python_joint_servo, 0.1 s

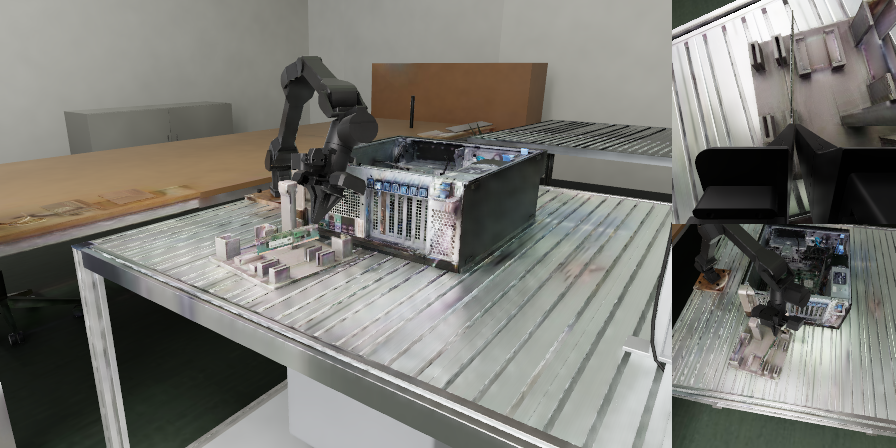R joints 3 129 109 -56 25 77, 495 -44 87, 24 -40 -88, -96 -25 -15, 0. Camera 1390 -309 373, -90 31 -30, 32 95 0
arm.servo_j([0.055, 2.257, 1.899, -0.969, 0.431, 1.352])
arm.gripper.move(0.000)

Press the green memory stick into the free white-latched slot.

arm.servo_j([0.056, 2.248, 1.892, -0.963, 0.437, 1.359])
